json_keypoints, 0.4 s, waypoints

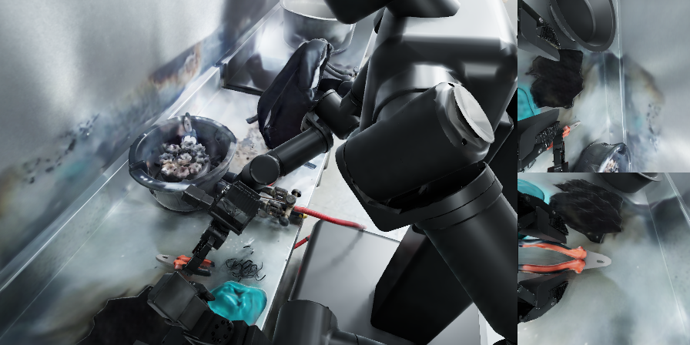R 396 187 32, 45 46 -77, 20 -89 -41, 54. L 324 395 230, 81 -11 -58, -14 -99 1, 82. Camera 59 544 844, 25 -66 -71, -93 -36 1
{"right": {"points": [342.3, 131.9, 124.1, 389.1, 219.3, 47.2, 403.5, 153.9, 16.7]}, "left": {"points": [227.3, 408.3, 299.0, 317.4, 343.8, 230.2, 331.3, 445.2, 229.4]}}

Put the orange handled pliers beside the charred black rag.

{"right": {"points": [345.7, 136.3, 116.8, 392.1, 229.0, 42.1, 408.2, 150.6, 6.3]}, "left": {"points": [227.3, 408.5, 298.9, 317.3, 343.9, 230.1, 331.3, 445.4, 229.3]}}
